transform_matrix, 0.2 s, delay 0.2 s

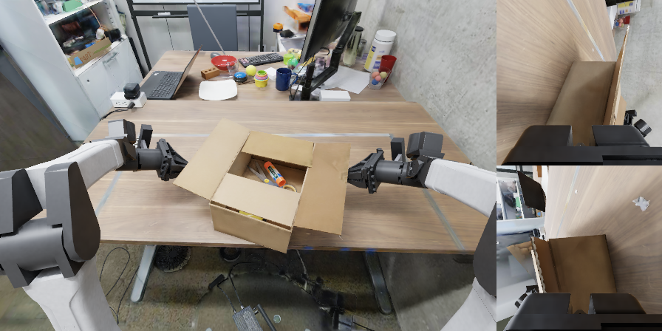R 435 -204 131, 55 70 -46, -32 -33 -89, 0. L 453 192 132, 44 -78 -45, 19 -41 89, 0. Camera 17 26 616, 68 2 -73, 2 -100 -1
right matrix: 0.768 -0.324 0.553 0.435 -0.639 -0.327 0.696 -0.204 -0.044 -0.888 -0.458 0.131; gripper: 0.000
left matrix: 0.876 0.187 0.445 0.453 0.481 -0.409 -0.775 0.192 0.037 0.893 -0.448 0.132; gripper: 0.000

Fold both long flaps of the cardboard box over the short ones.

right matrix: 0.760 -0.377 0.530 0.437 -0.650 -0.411 0.640 -0.168 -0.023 -0.830 -0.557 0.210
left matrix: 0.875 0.281 0.395 0.426 0.484 -0.470 -0.738 0.154 -0.022 0.837 -0.547 0.210
